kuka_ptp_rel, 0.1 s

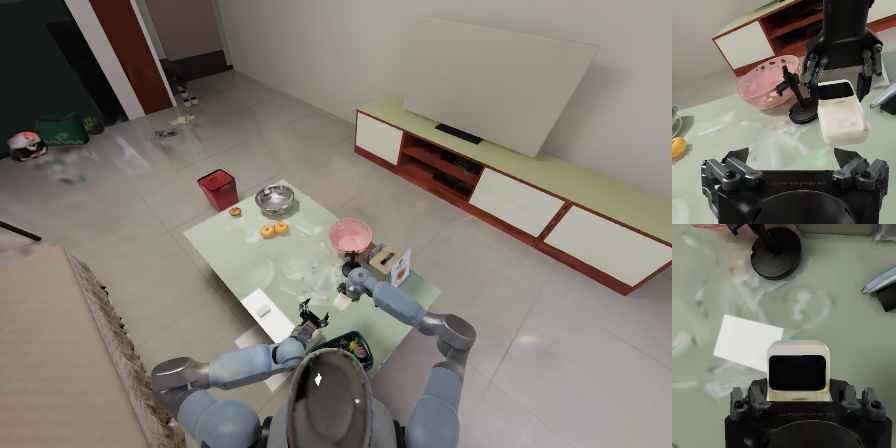R joints 9 61 -46 86 149 -5 74, 586 -48 178, 31 15 -94, -45 -85 -28, 64. L joints 15 -38 50 -124 -55 29 -50, 509 69 231, 86 -26 -44, -45 -79 -42, 94. Camera -74 -6 1340, 69 1 -72, 2 -100 1

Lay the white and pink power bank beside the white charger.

R: PTP_REL {A1 -0.18, A2 2.01, A3 0.01, A4 0.74, A5 -1.63, A6 3.66, A7 -0.54}
R: GRIP(23.7)
L: GRIP(94.0)
